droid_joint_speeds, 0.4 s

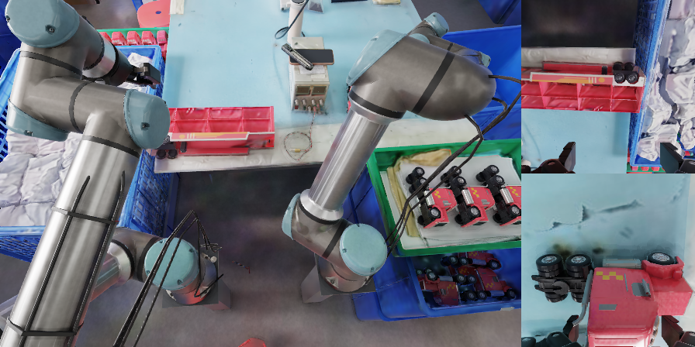R joints 52 -58 86 -103 -64 -121, 635 -400 88, 9 49 -87, -98 18 -1, 87. L joints 71 -127 112 -102 -82 -16, 368 287 414, 48 -1 -88, 1 100 0, 87. Camera -163 25 930, 47 -3 -88, -7 -100 -1

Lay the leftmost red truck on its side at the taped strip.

[0.00, 0.00, 0.01, -0.01, 0.00, 0.00, 0.05, 0.00, 0.00, 0.00, 0.00, 0.00, 0.00, 0.01]
